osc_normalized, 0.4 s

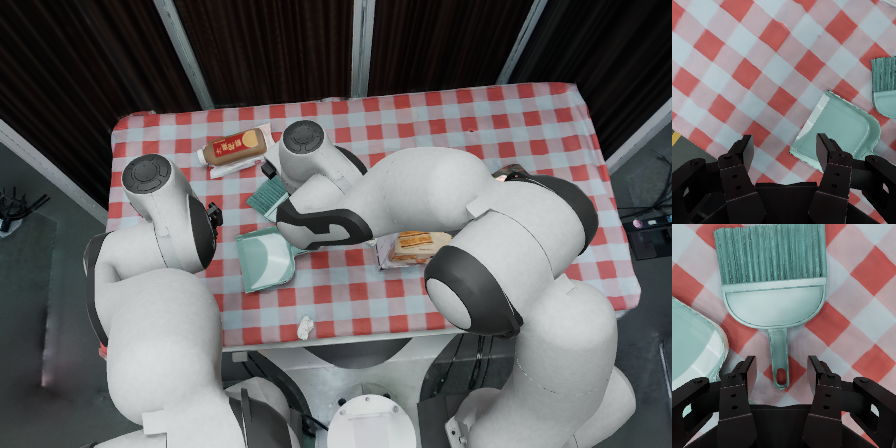R 478 101 78, 4 5 -100, 65 -76 -1, 44. L 367 309 186, 2 2 -100, 64 -77 0, 55. Camera 7 57 1192, 36 -2 -93, -7 -100 -1

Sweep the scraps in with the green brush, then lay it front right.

[-0.009, 0.008, -0.061, 0.011, -0.004, 0.036, -0.04, 0.001, 0.001, -0.013, 0.004, 0.010, 0.049, -0.29]
